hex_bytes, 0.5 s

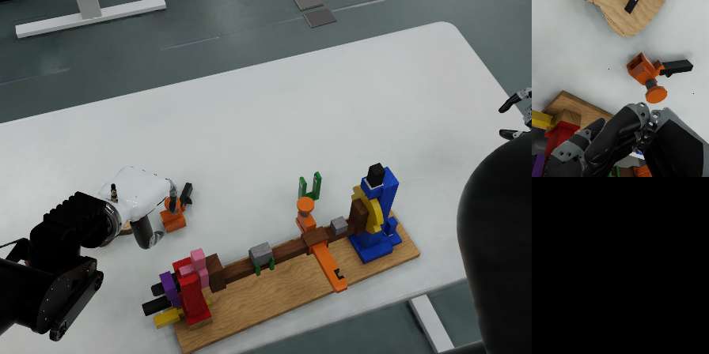R 357 653 567, -98 8 19, 17 -21 96, 31, tips -46 122 179, -51 176 197, -52 124 145, -72 130 134, -91 136 124. L -156 773 463, 47 88 -1, 31 -15 94, 35, tips 52 109 185, 55 180 196, 55 125 144, 76 130 135, 96 133 126. Camera 858, 0 82 58, 100 0 0

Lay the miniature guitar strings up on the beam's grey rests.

8008008008008008009C880080080080080080080080080080080080080080080095777D78F7727907098E8800800800800800800800800800800800800800800800
